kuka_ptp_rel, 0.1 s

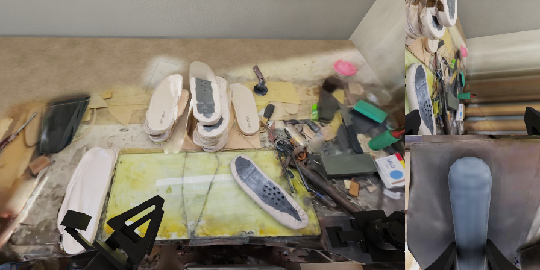R joints 16 -47 29 119 66 -41 85, 277 -266 21, 1 -17 -98, 100 2 0, 26. L joints -50 13 16 -129 93 37 11, 312 231 230, 82 -57 -10, 0 -18 98, 89. Camera 250 156 585, 52 -2 -85, -1 -100 1

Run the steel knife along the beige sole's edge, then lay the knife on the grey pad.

R: PTP_REL {A1 0.29, A2 0.81, A3 -0.57, A4 -0.24, A5 1.22, A6 0.46, A7 0.58}
R: GRIP(41.2)
L: GRIP(89.7)
